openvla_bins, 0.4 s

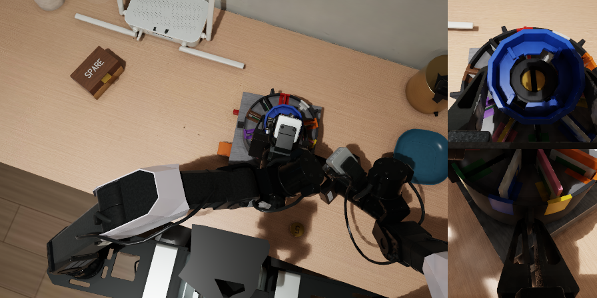R 190 25 848, -62 -48 62, 70 -70 16, 6. L 120 -48 814, 22 -71 66, 97 25 -6, 79. Camera 929, 0 -22 -98

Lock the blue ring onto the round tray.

128 128 128 128 128 128 0 128 130 131 108 125 129 103
